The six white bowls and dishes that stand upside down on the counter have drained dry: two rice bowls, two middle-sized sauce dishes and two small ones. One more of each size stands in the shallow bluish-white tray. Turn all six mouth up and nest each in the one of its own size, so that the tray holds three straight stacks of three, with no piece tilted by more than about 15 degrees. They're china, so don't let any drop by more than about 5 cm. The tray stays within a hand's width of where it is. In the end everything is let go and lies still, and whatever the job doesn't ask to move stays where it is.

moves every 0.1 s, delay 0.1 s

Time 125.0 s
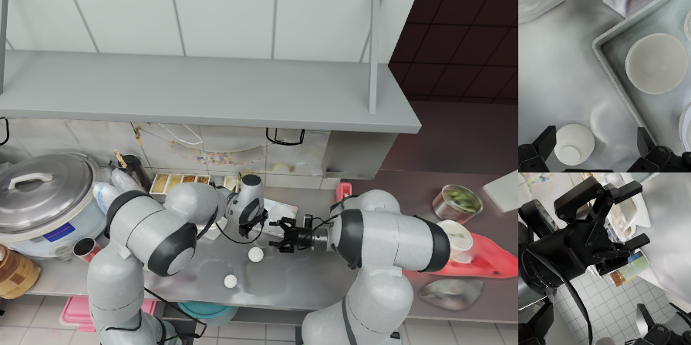C550 R511740373402510516500586448088e568626310 L499773389504600496577500564088e442633317

R519495495482498506500 L499513471504506502500
R517496495482498506500 L500513473504506502500
R514496495486498505500 L500509481504504501500
R512496495488497505500 L501508485504503502500
R510496494489497505500 L501507488504502502500
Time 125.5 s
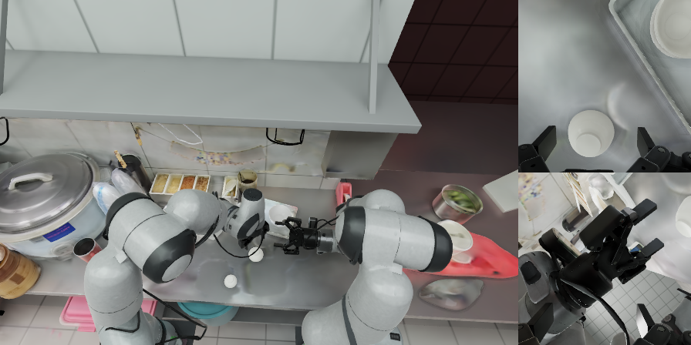C550 R516741372402508516496575434088e569627311 L499778378502600496581500559088e442632315

R509496494489497505500 L502506489504502502500
R509496494490497504500 L503506490504501501500
R509495494491497504500 L503505491504501501500
R509495494492497504500 L502505492503501501500
R509494494492497504500 L502505493503500502500
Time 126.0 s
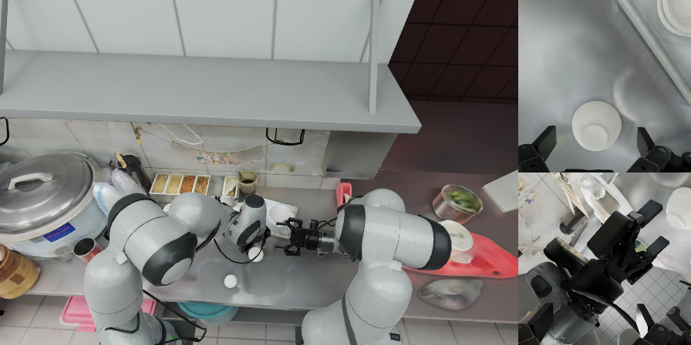C550 R517741372401508515494569428088e570628313 L500780374501600497583500556088e443632314

R509495494492497504500 L502505494503500502500
R508495494493497504500 L502504495504500502500
R507494495494497504500 L502504498504500501500
R507494495496497503500 L501503500504499501500
R507494495496497503500 L500502501503499501500
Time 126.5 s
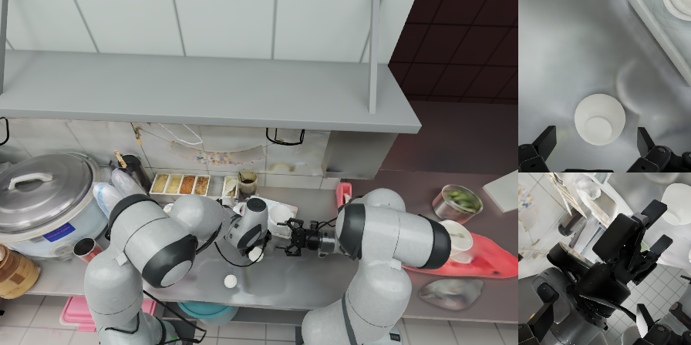C550 R517742372401507515494565425088e571628314 L501781371500600497584501554088e444632313

R507493495497497503500 L500502502503499501500
R506494496497498503500 L500502502503499501500
R504497498 L500502502503499501500
R501499499 L500502501
hold
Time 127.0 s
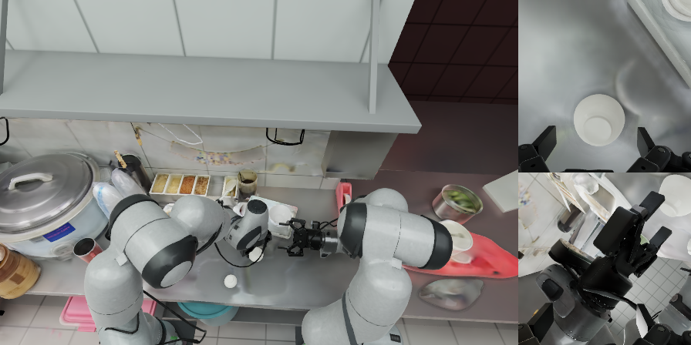C550 R519740371401505513493563423088e571628314 L501781371500600500584500555088e444632313

L499501502
L498501503
L498500503
L499501502
hold
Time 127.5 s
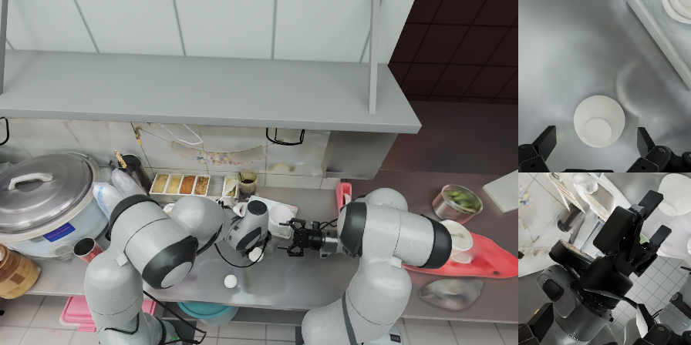C550 R519740371401505512493562422088e572629314 L500781372500600500583500555088e444632313

hold
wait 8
L501509500
L501518500
L501522499
L502524499
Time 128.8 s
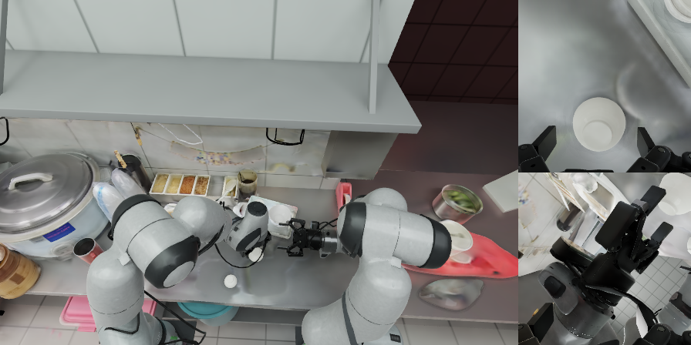C550 R519740370401505512494562422088e571629315 L500784372499600501583500555088e445633313

L503518498
L505511498
L506505498
L506501498
L506500498
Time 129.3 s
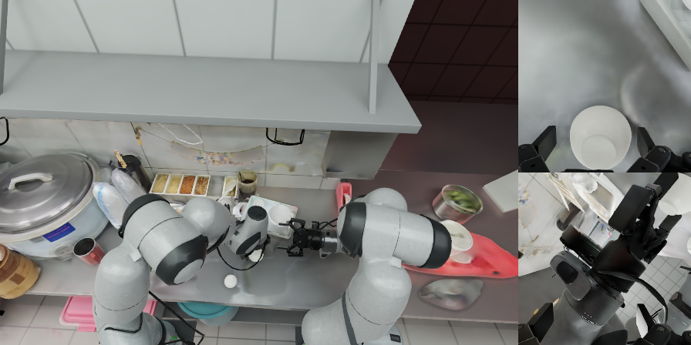C550 R519740370401505512494562422088e571629315 L499789372498600502584501555088e449636316

L505500497
L504500497
L502501498
L501501499499500499460
L499501501499500499460
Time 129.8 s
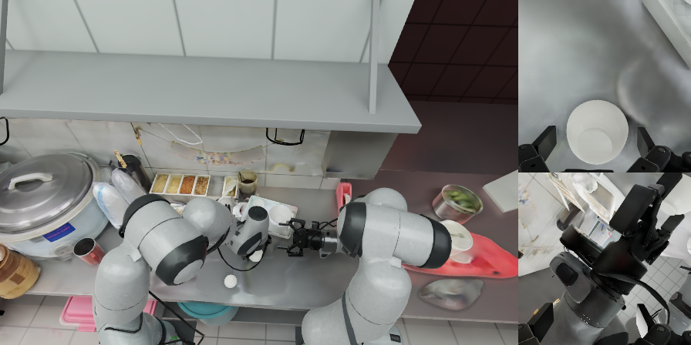C550 R519740370401505512494562422088e571629315 L501789371499600501584500555087e449636316

L499500501499500500460
L499500501500500500460
L500500500500500500460
L501500499500500500460
L501500499500500500460
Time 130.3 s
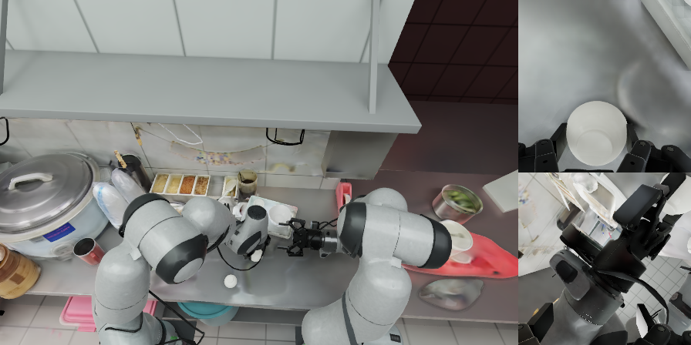C550 R519740370401505512494563422088e571629314 L501789372500600500584500555065e448636316

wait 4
L500495500
L500490500
L500477500
L499464499
R499500500499500500500 L497462499499501498490
R497499500497500501500 L495463500498502496490
R495499500494500502500 L491465501497504492490
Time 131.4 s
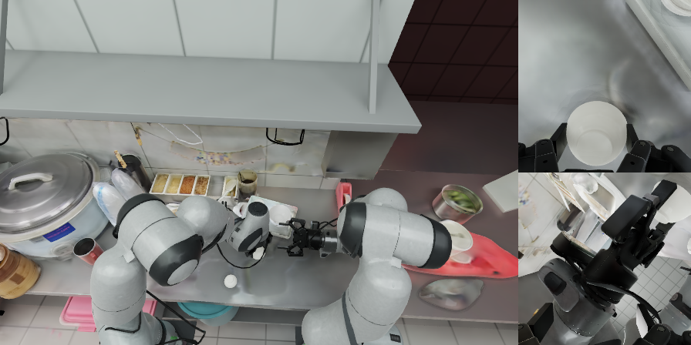C550 R519740371401505512494563422088e571629314 L503783372502600500584498554065e445634315

R492499501491499503500 L488466501496506488490
R490498501489499504500 L487465500495508485490
R489498501488499505500 L487462499495510483490
R488499502487499505500 L489461498496510481490
R488499502486498506500 L490461497497511480490
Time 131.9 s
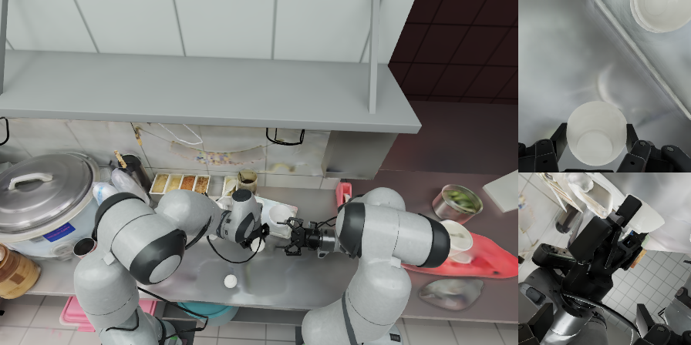C550 R517739371401504512492556417088e571629315 L502773376519598495586486549065e437629313

R489499502486498507500 L491463496498511479490
R489499503486498507500 L491464496498511479490
R489498504486498508500 L492466496499510477490
R489498505486498508500 L493468496500510476490
R489498505486498508500 L494470495502509476490
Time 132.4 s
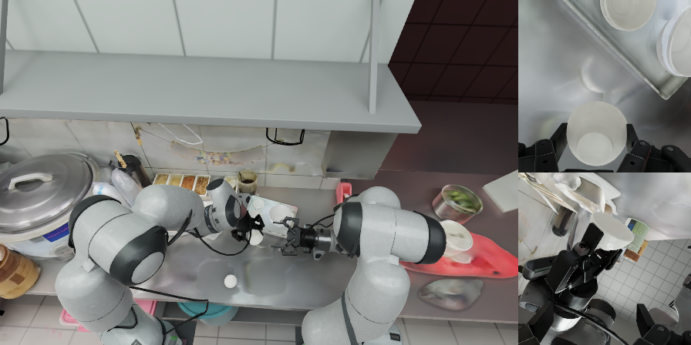C550 R513739371401501511491543410088e570629316 L501762379544589488584463539065e429626310

R490498505486498508500 L494471494503508476490
R490498505486498508500 L494472493504508475490
R490498505487497508500 L494473492505507475490
R491498505487497508500 L493474492506506475490
R491498505487497508500 L493475492506505475490
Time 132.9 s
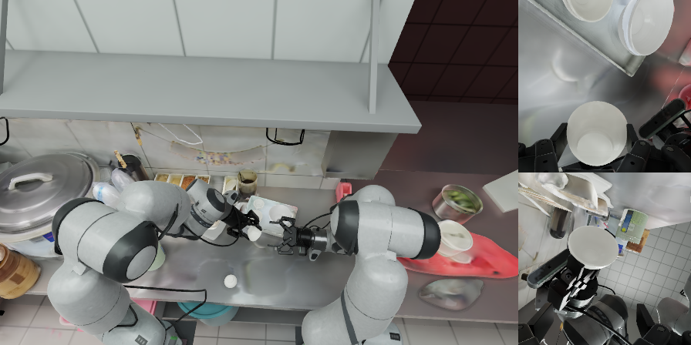C550 R509739372401498510489530405088e569631319 L500754379568572486572437530065e424625309

R491498505487498508500 L494475491507504474490
R491499505487498508500 L495475490507503474490
R491499505487498508500 L495476489508502475490
R491498505487498508500 L496477489509502475490
R492498505488498507500 L497480489508501476490
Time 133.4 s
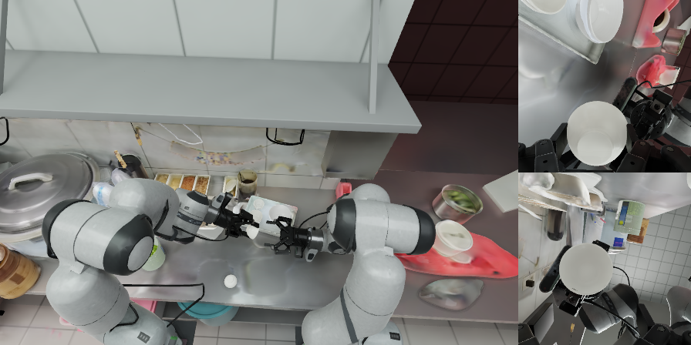C550 R506739373401494510489517402088e568632321 L500746378587548488549415521065e421625311

R493498505489498507500 L497483490507501479490
R494498505490498507500 L497487491506500482490
R495498505491498507500 L497488492505500484490
R495498505491498506500 L497488492505500484490
R495499504492498506500 L497488492505500484490
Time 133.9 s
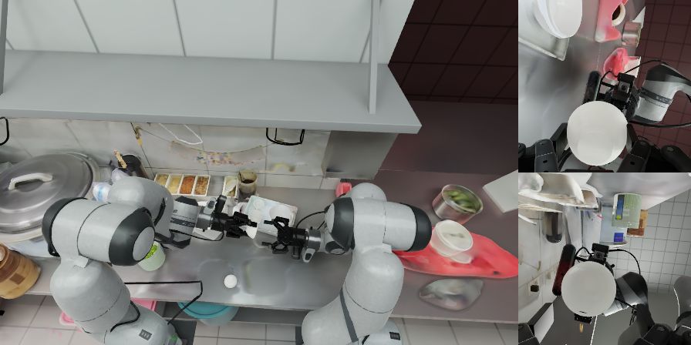C550 R504738373401491510489507401088e568633323 L500740376596526491527404512065e419626314

R495498504493498506500 L497490493504500487490
R496498504494498506500 L496494494502500492490
R498498504495498505500 L497496494500500495490
R499499504496498505500 L497496495499500497490
R500498504497499504500 L497496495
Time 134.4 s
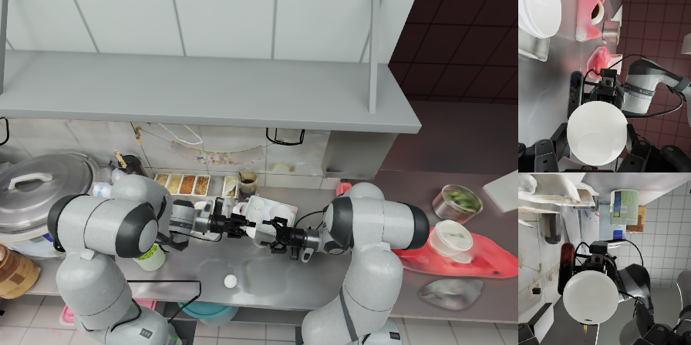C550 R502738373401490510490502401088e568634324 L500738375598515491516402507065e419627318

R500498503497499504500 L497497495
R500500503498499503500 L497497495
R500500502 L497498495
L498499496
L499499497
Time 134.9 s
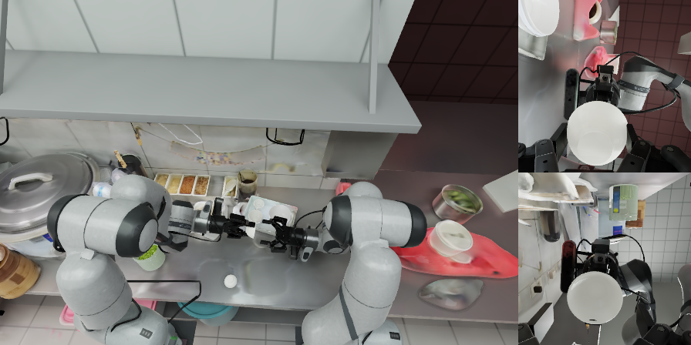C550 R502738374401487509491499400088e568635326 L499738375599513492514401508065e419627318

L500499497
L501499498
L501499498
hold
hold
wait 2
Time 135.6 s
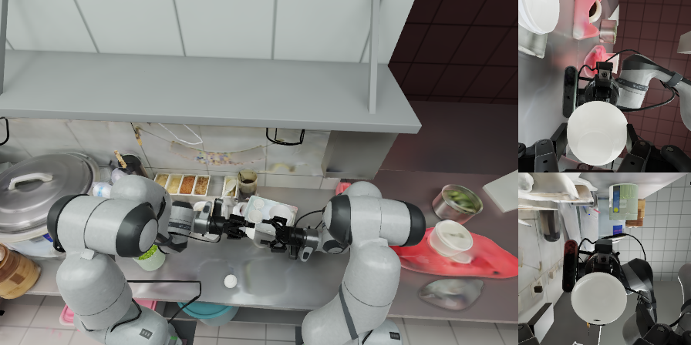C550 R502738374401486509491499400088e568636327 L499738374599513491514401509065e419627318

hold
hold
hold
hold
hold
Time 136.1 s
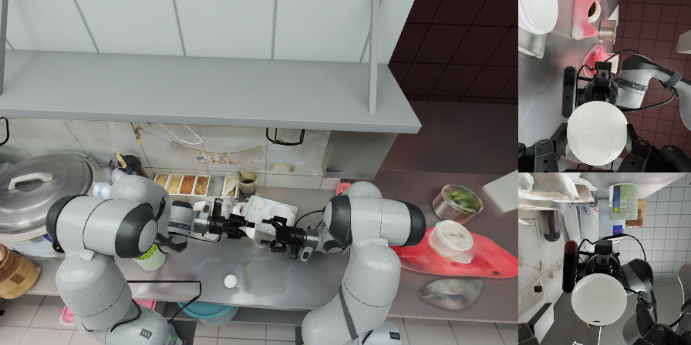C550 R502738375401486509491499400088e568636327 L499737374599513491514401508065e419627317

hold
R501501498
R501501498
R500501498
R500501498
R500501498
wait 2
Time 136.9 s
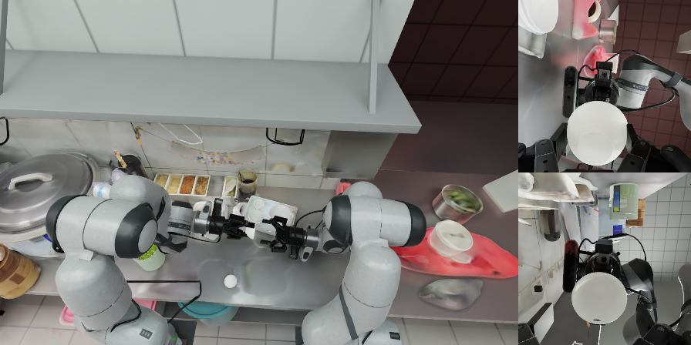C550 R502738374401486509491499400088e568636326 L499737374599513491514401508065e419627317

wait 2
R490500499
R480499499500499498500
R476499500
R474499502
R480500505
R486501506
R492502507499503499500
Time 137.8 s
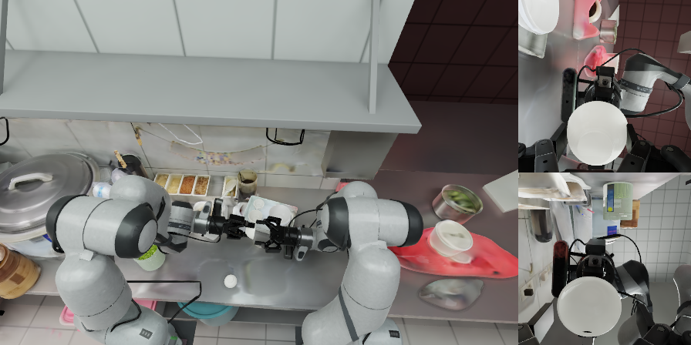C550 R496737373401487505495500400088e565635325 L499738374599513491514401508065e419627317

R495502507499503500500
R496502507499503500500
R496502507499503500500
R496502507499503500500
R496502507500503500500
R496503505500503499460
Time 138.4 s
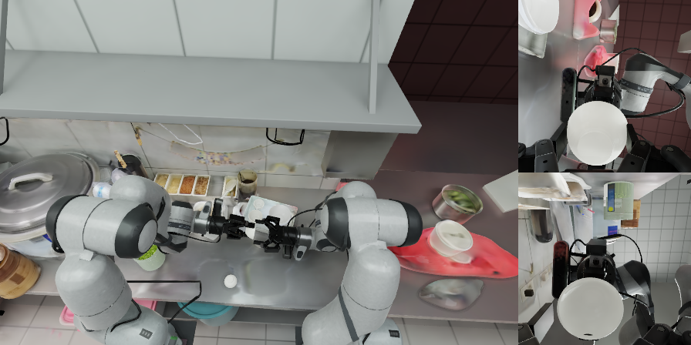C550 R495737373401487506494499400088e565634325 L499738374599513491514401508065e419627317

R498502503500502499460
R499502501500501500460
R500500500500501500460
R501500500500500500460
R501500500500500500460
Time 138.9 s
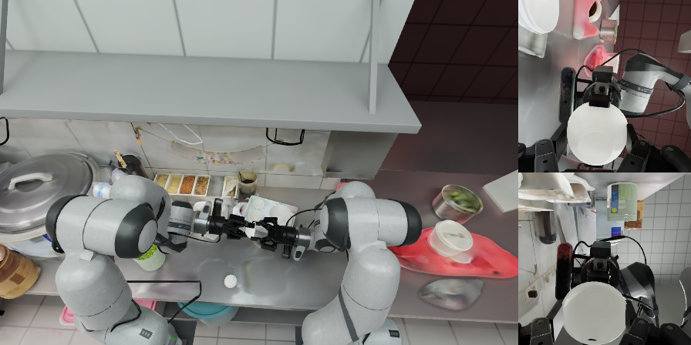C550 R494737374401488508492499400065e565634325 L499738374599514491514401508065e419627317

R501500500500500500460
hold
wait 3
L500500501500500500523
L500500501500500500523
L500500501500500500523
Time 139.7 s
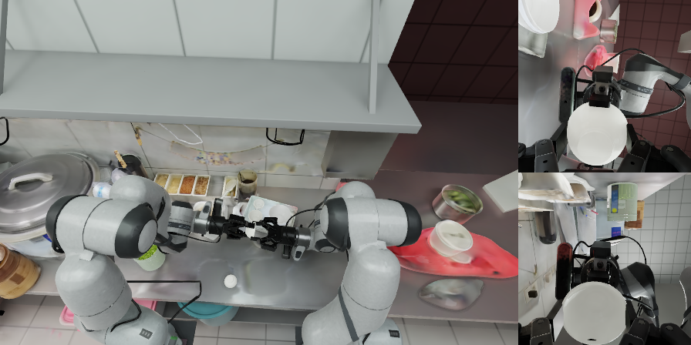C550 R494737374401488508492499400065e565634325 L499738374599514491514401508068e419627317

L500500501500500500516
L500500501500500500507
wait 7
R503500500 L494500500
R507500499 L488499501
R513501499 L478498501
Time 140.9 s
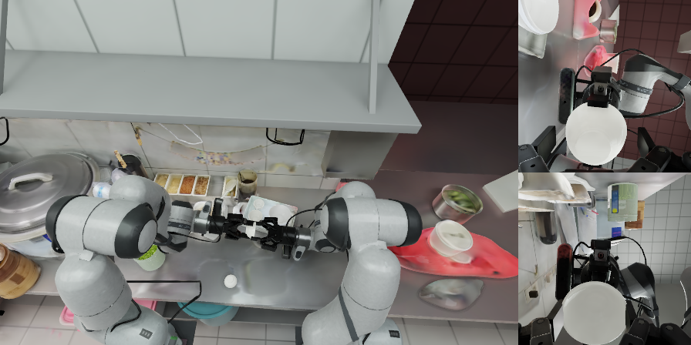C550 R494738374401488509492498400065e565634325 L499737374599514491514401508088e419627317

R518502498 L470496502
R514506497501499497490 L474496499500501501488
R508509497501498494490 L480496495500502503488
R499517496500497488490 L485499489501504508490
R493523495500496482490 L486503485501505513500
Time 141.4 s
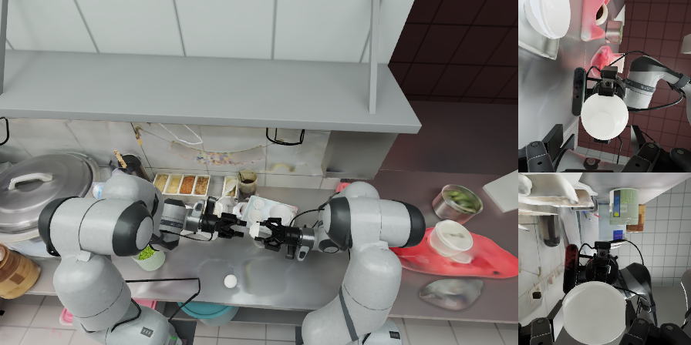C550 R498740375401491509491499400065e566634324 L491739375598518490519402508076e417626316

R487527495500495477490 L484507483502506517500
R484527494500494474490 L484509480502507520500
R483526495501493472490 L486511478503508522500
R485524497501493472490 L488513477503508523500
R487522500502493472490 L490515476504508523500
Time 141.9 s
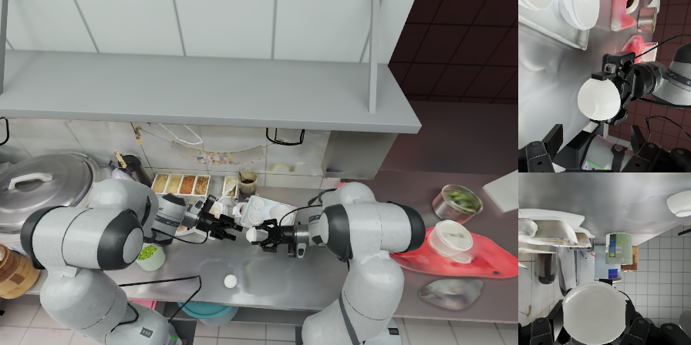C550 R494751375402520505495501400065e562630318 L484743372590541483542409502076e415623308

R489521502502492473490 L492518476504508524500
R491519506502491473490 L493520476505508524500
R491517511503491473490 L495522476505508525500
R492515516504490474490 L497524477505509525500
R492513519504489474490 L498526477505509525500
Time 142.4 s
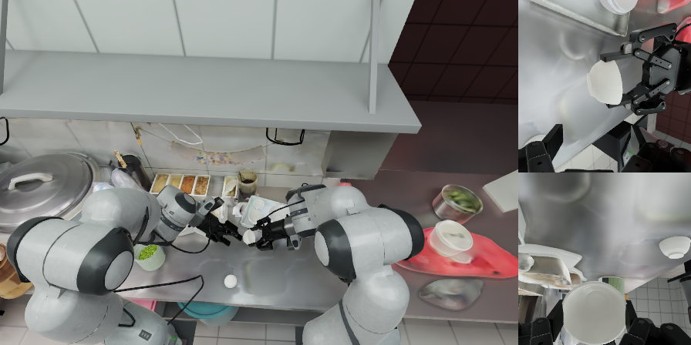C550 R492759377415553498505504400065e557626309 L481750367570568478568427491076e415621299

R494511523504489474490 L499527477506509525500
R495510526505489474490 L499529476506508524500
R497509530505489475490 L498530475507508524500
R498509532505489475490 L497532473507508523500
R500510536505490475490 L496533472508509522500
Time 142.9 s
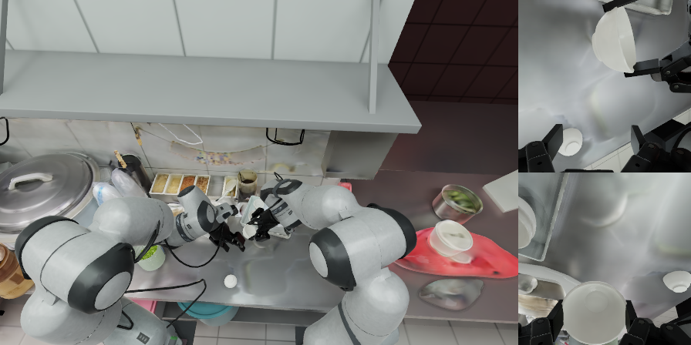C550 R492761385438578493519507402065e553626308 L481760361543588480586454477076e417621296

R502513539505490475490 L495534471508509521500
R504515542505491475490 L493535469508509519500
R506517544505491474490 L491536467507508518500
R507519544504492475490 L488535466507508516500
R506519541503493478490 L487532468506507513500
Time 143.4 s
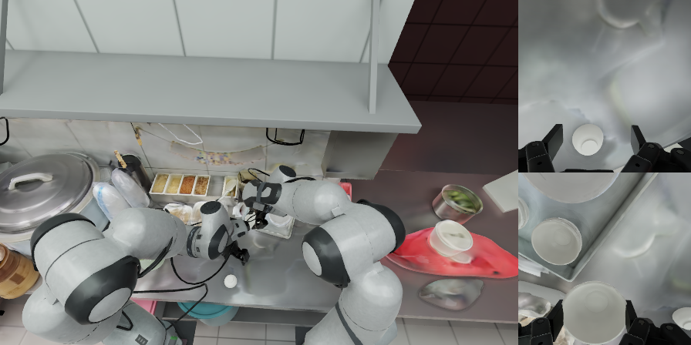C550 R495760398467594495532507406065e549628310 L480770354518598490591480464076e421621295

R506519536502495481490 L487528471505506511500
R504518525500496486490 L489521478502504507500
R505517520499496488490 L490517480501504506500
R505516516499496489490 L491515482501504505500
R506514514498497489490 L491515482501503505500
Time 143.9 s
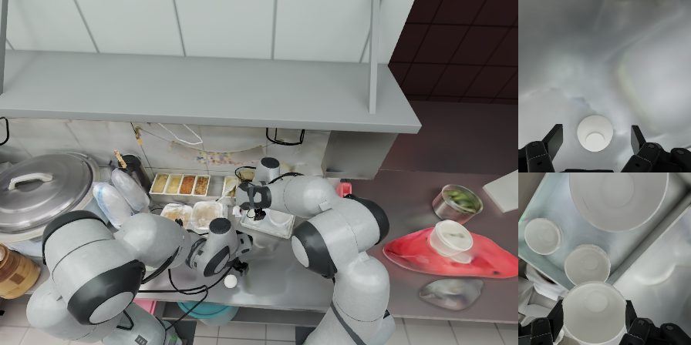C550 R497762409484599501537506407065e545631316 L477776347507600497590493457076e423622295

R505513512498497489490 L491515482500503504500
R505513510497497490490 L491515482500503504500
R505513510497497490490 L491514483500503504500
R505513509497497490490 L491514484500503504500
R506513509497497490490 L491513484500502504500
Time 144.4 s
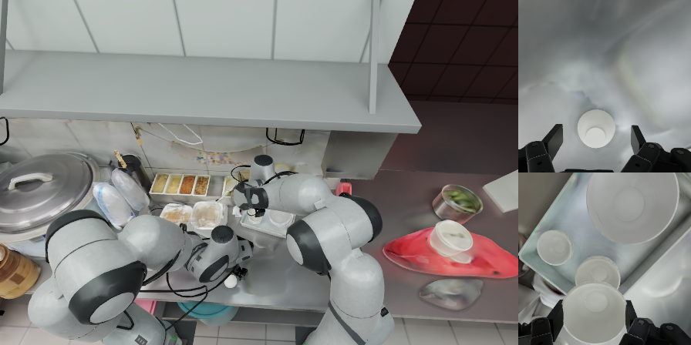C550 R498763413492600503538505408065e543633318 L476779344503600500589497454076e424622296

R504513506497497492490 L492511487499502503500
R504513503497497494490 L492510489498501503500
R504513501496498495490 L493508491498501502500
R504512500496498495490 L493508492
R504511500496498495490 L493508492
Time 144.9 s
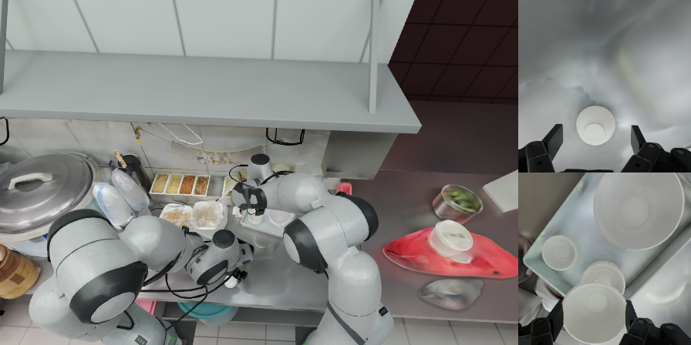C550 R499763415496600503539505408065e541634319 L476780343502600502589499453076e425622296

R503511499496498495490 L493508492
R502510500497498496490 L494507493
R500508500498499497490 L496505495
R500504501 L498503498
hold
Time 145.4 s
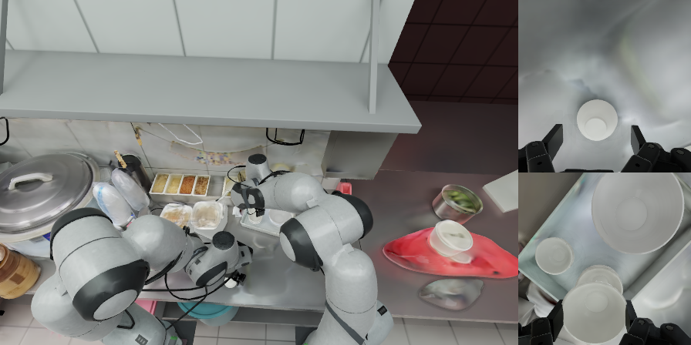C550 R499766415500600500541500409065e540636321 L474782341500600500588500453076e425622297

hold
R501497499
R501498498
R501499498
R501499497
R501499497
R501499497
R501499497
R501499497
R501499497
R501499497
R501499498
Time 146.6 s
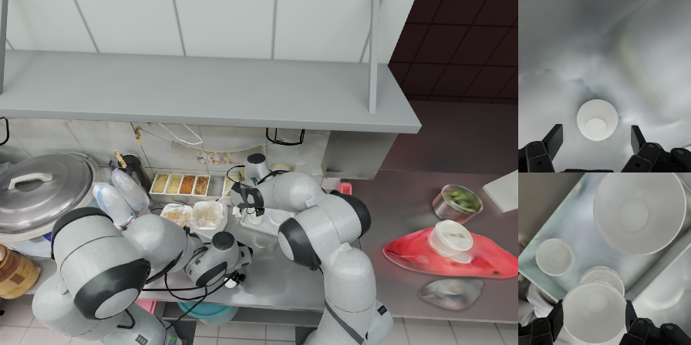C550 R499766415500600500541500409065e539637322 L474782341500600500588500453076e425622298

R500499498
hold
hold
hold
hold
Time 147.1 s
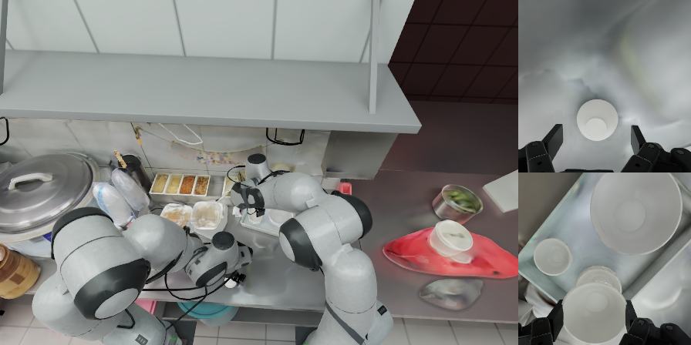C550 R500766415500600500540499409065e539636321 L474782341500600500588500453076e426622298

hold
R499515501 L500507501
R500529502 L499515502
R500537503 L499519502
R499541505 L498523500
R498535507 L498520500
R497527507 L499516501
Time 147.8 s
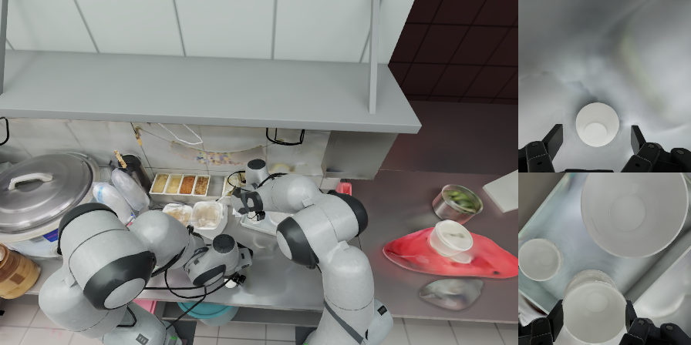C550 R500773413501600499541499409065e538638323 L474785341500600502588501452076e427623302

R497517508 L500511502
R496510508 L501507502
R497508507 L501505502
R497508507 L500505502
R497508507 L500504501
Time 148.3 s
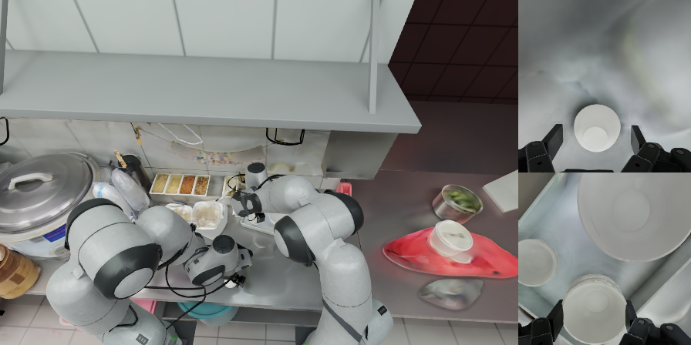C550 R501777413502600499541499409065e537640325 L474787341500600501588500453076e428624305

R497508507 L500504500
R497507506 L501502499
R497506505
R497503504500500501516 L501500499500500500460
R497503504500499501516 L500499500500500500460
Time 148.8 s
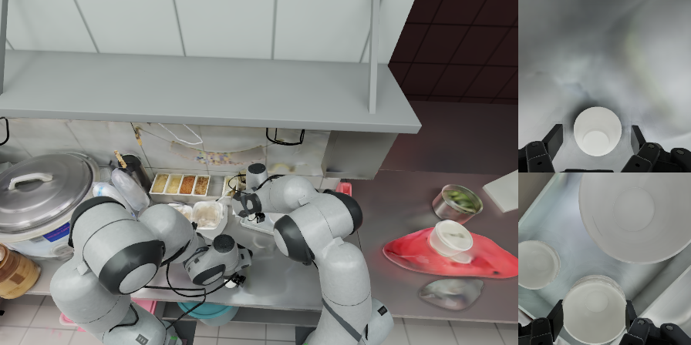C550 R500778414501600500540500408065e537641326 L474789341500600500588500453075e429625307

R498502503500499501516 L500499500500500500460
R499502502500499501509 L499499500500500500460
L499499500500500500460
R500497500 L499499500500500500460
R500496499 L499499500500500500460
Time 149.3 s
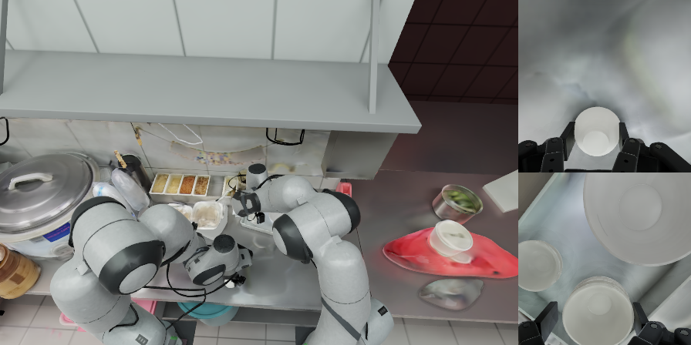C550 R500780415500600500540500409081e536642327 L474788341500600500588500453050e429625307

R500496498 L499499500500500500460
R500497498
R501497498
R501497498
R501497498
R501491498 L499494500
R501486497 L499489500
R502474497 L499476500
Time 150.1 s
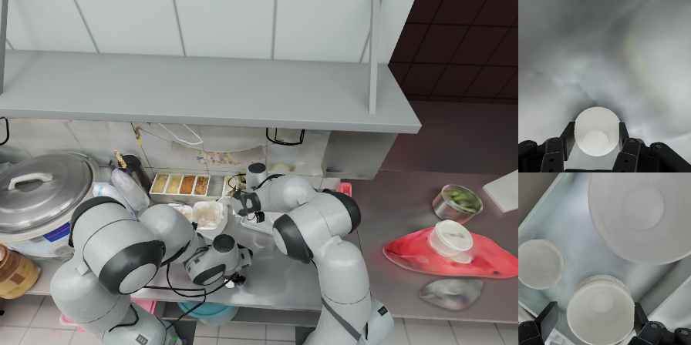C550 R499779416499600501541501409081e537641327 L474788342501600500589499454050e429625306

R503465495 L498465499
R503468488498501501500 L497466503499501500490
R504474483497501503500 L497471506499500499490
R504479471496503508500 L499476513495499495490
R504482460496505512500 L503479518492498492490
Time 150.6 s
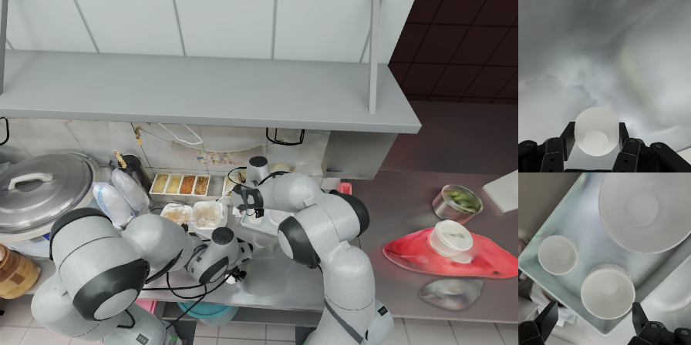C550 R498768416495600502540503408081e540637322 L475780343503600498589497455050e425622297

R503480452496506516500 L506478524489497487490
R503476449497507519500 L509476528487496484490
R504479458499506515500 L509480521489498487490
R505479459499506515500 L509479520490498485490
R504480458499506516500 L509477519489497482490
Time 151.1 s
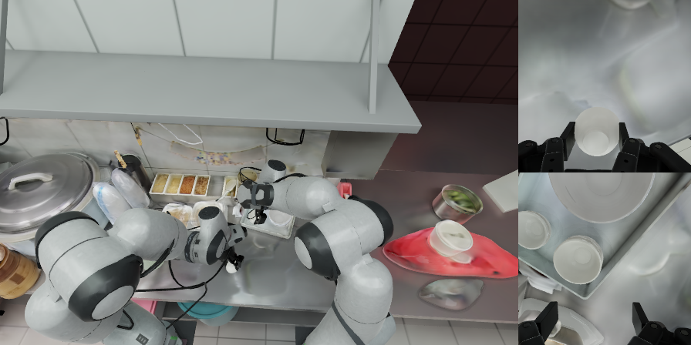C550 R496761403474597498532506405081e547629313 L476772352518597487590478462050e421621296

R503480458499507517500 L508475519489496478490
R504481459500507517500 L505474521489496476490
R505481463500507517500 L504473519491496475490
R505482465499507516500 L504474517492496475490
R505484468498507516500 L504475515493496474490
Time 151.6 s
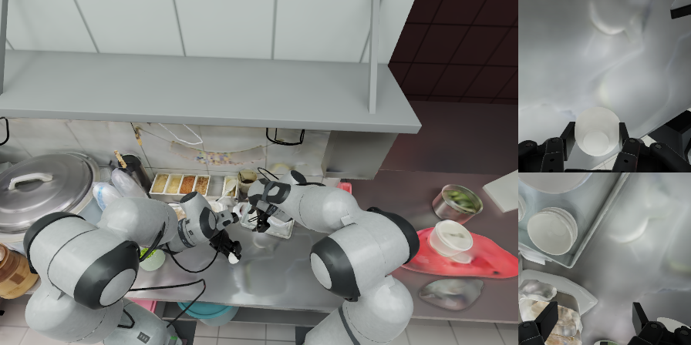C550 R495754391452588500522512403081e553624302 L479764358544587477582451473050e419621298

R503484469497506516500 L504476514494496474490
R501484471497505517500 L504477513494495474490
R501484473497504518500 L504479513495495474490
R501484475496504519500 L505481514495495474490
R501485477496504520500 L505482514496494474490
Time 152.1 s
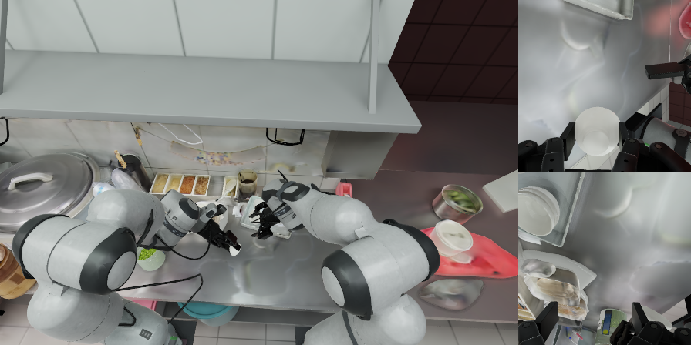C550 R494749383435576504511515402081e557622294 L480755362571566476564425482050e416622301

R501485479495505521500 L505483515496494474490
R500486481495505521500 L505484515496493474490
R500486482495504522500 L506484516497493474490
R499486483495504523500 L506485516497492474490
R499487485495504523500 L507486516497493476490
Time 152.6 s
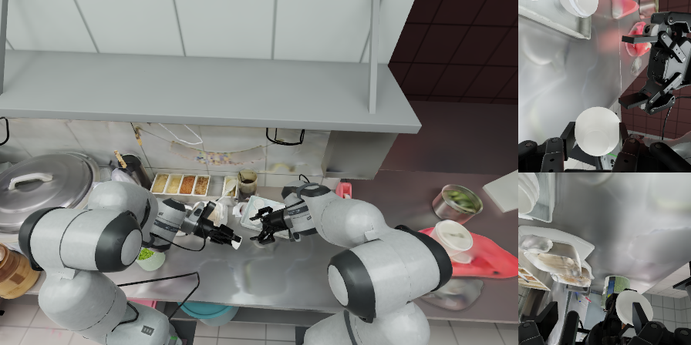C550 R493744378417556505503513401081e560621292 L483746366590538481537408490050e415623309

R500490488495503521500 L506489515498493479490
R500494490495503518500 L505491514498494482490
R500499493495502512500 L503496510498496488490
R500501494495501510500 L502497508498497490490
R499501494495501509500 L501497508498498490490
